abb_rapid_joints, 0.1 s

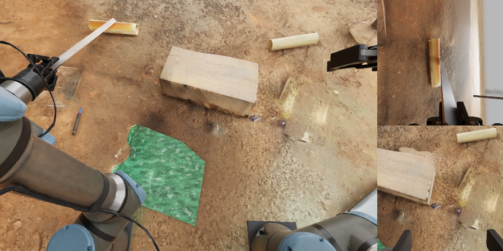R joints -72 -55 -110 -79 83 14, 378 -329 500, 48 1 -88, 3 -100 0, 88. L joints -33 -102 -137 18 34 -52, 553 475 304, 93 -8 -35, 34 -9 94, 16. Camera 82 -8 834, 42 3 -91, 3 -100 -2
T_ROB_R: MoveAbsJ [-72.0,-54.6,-110.1,-78.5,83.0,14.2], vmax, fine, tool0;
T_ROB_R: g_MoveTo 87.5;
T_ROB_L: MoveAbsJ [-33.0,-101.7,-137.1,18.1,33.9,-51.6], vmax, fine, tool0;
T_ROB_L: g_MoveTo 15.6;

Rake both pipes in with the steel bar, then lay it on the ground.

T_ROB_R: g_MoveTo 87.6;
T_ROB_L: MoveAbsJ [-30.9,-99.9,-139.0,15.9,32.4,-49.0], vmax, fine, tool0;
T_ROB_L: g_MoveTo 0.3;
